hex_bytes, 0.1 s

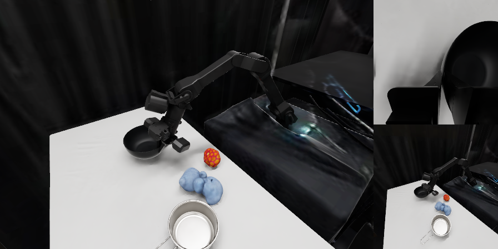R -112 464 504, -40 90 -18, -74 -21 63, 2. Camera 523, -1 57 82, 100 2 0

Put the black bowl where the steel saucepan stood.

8827CE77D8198027EDFFF
